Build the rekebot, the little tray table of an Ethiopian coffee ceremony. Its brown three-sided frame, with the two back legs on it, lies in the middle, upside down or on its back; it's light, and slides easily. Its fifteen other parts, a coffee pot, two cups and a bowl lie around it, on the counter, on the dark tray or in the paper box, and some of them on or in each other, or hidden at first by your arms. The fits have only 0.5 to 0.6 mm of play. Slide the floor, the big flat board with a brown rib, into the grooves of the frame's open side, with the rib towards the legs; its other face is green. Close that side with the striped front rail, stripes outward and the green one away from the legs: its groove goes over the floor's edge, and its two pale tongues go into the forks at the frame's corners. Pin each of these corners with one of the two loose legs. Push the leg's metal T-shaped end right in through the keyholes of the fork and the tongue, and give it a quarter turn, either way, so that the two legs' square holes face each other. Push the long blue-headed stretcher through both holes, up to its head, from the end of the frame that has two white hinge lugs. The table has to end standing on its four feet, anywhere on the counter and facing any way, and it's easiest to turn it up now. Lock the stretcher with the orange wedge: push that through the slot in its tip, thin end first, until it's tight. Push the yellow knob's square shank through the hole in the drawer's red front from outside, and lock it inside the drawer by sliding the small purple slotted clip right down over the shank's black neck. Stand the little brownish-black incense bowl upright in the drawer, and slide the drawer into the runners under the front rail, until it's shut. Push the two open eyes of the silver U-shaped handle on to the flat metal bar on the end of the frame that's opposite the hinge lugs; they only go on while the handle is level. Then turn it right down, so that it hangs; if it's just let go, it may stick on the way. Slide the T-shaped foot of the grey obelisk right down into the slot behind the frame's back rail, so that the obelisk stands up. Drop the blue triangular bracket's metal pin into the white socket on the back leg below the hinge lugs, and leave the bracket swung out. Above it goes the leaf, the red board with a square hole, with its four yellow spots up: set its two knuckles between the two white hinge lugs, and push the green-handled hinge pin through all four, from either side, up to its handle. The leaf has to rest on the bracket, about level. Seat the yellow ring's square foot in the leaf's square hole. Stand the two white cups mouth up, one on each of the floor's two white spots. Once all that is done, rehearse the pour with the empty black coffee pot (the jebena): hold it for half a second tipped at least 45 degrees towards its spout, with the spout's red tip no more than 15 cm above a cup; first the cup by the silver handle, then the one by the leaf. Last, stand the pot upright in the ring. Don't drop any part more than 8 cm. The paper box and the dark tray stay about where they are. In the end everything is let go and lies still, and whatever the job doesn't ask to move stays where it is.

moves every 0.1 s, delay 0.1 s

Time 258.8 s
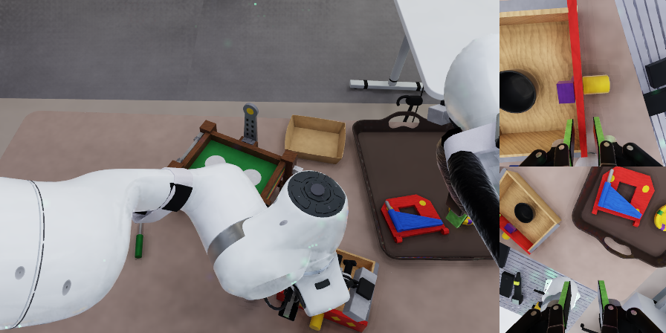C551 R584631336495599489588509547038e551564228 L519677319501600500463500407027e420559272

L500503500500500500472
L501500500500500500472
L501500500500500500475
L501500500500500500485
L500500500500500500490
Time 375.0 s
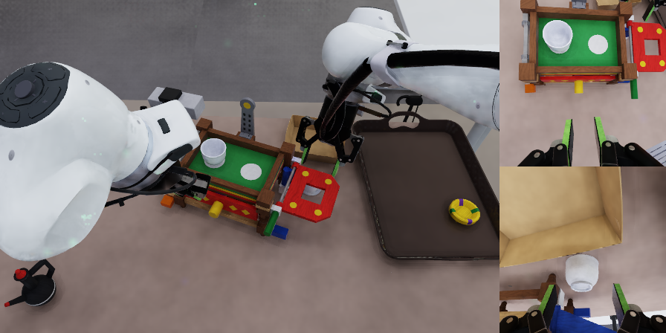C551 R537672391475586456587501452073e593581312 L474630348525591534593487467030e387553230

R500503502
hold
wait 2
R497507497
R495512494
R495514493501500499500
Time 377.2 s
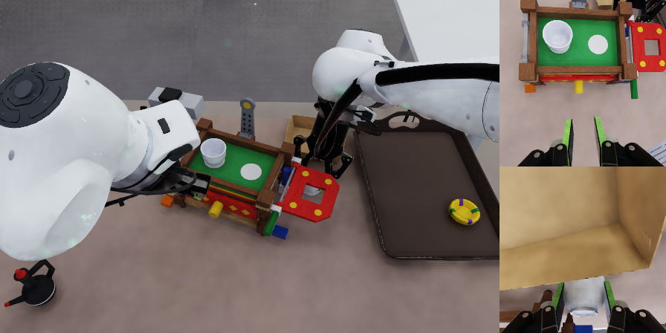C551 R535681388475587457588501452051e593580311 L474630348526591533593485468031e387553230

R519467509504497503490 L490490505490498488540
R513465500505495504490 L493497503491499490532
R508467496506495505490 L496500502492499491523
R506468493507494506490 L493499505492499491514
R505468492508494507490 L493499504491499491505
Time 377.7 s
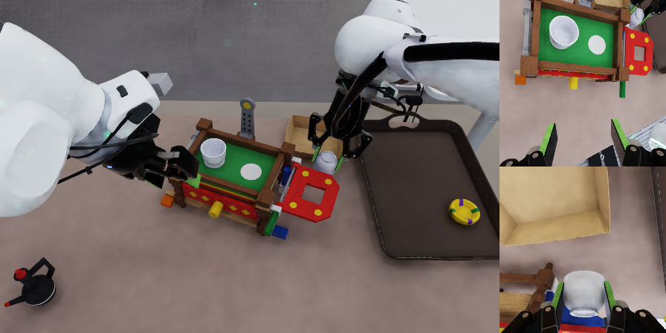C551 R542664391472589463590511459051e595573304 L469626350541589520590464476071e383551234

R502469488508494506490 L494499504491499491500
R498469487509493507490 L494499505490498490500
R495470486510492507490 L493499504489498490500
R495477488508494506490 L494500504492499492500
R490478486509494505490 L493499505491499492500
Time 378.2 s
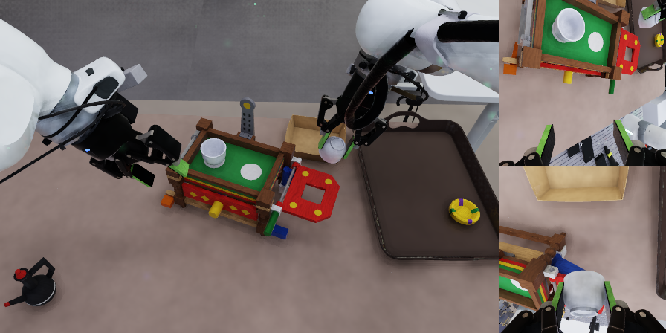C551 R541648385466590474592528474051e593562289 L465626352555583506583446488074e381550239

R486478486511492507490 L493499504489498490500
R490483488509494505490 L493500505492500492500
R487484487509494504490 L493500505492500492500
R481485488511492506490 L494499503488498491500
R485488489509495505490 L492500505491499493500
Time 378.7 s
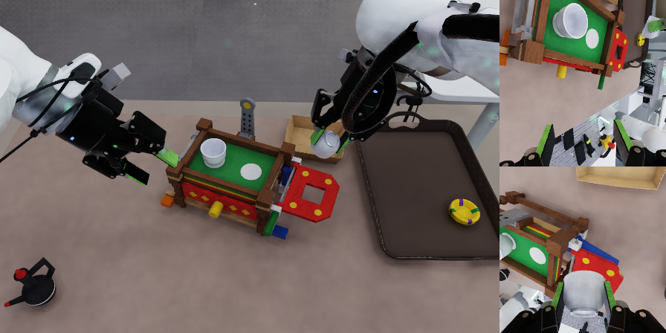C551 R534637380459590485591540492051e585555273 L462625354567574494574433501074e380549246

R484488486509495503490 L492501506492500493500
R478488489511492505490 L495499504489499491500
R481489490509494504490 L491501505490499493500
R480490487509495503490 L492501506491500494500
R476491489510493504490 L495498503489499493500
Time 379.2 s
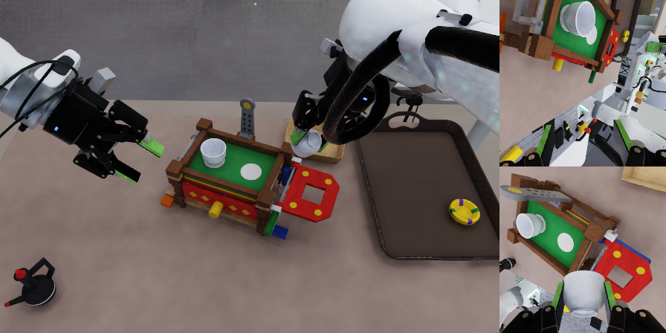C551 R524630374454589496588546510051e576553258 L457624356577562483564424515074e381549255

R477492490509494504490 L491500505490499493500
R476492488510495503490 L491502506491500494500
R474492489511494504490 L494500504490500493500
R473494488510494503490 L492501505489500493500
R471495488510495502490 L491501505490500494500
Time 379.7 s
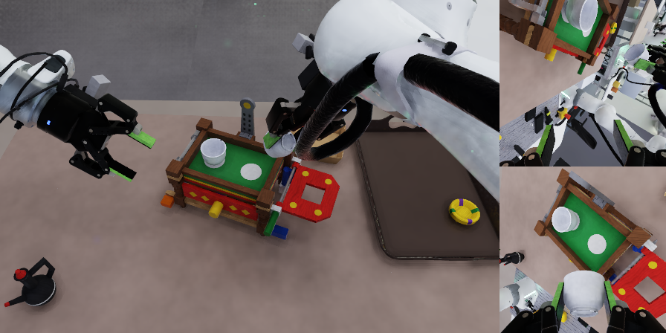C551 R510625369448585507583548530051e570553247 L454623358584547474553421530074e382549264

R470495490510495502490 L493499504490500494500
R468496489510494502490 L493500505489500494500
R481498493506497501490 L494502504494500496500
R482498495506497502490 L495502504494501496500
R475498494508496502490 L495499502491501495500
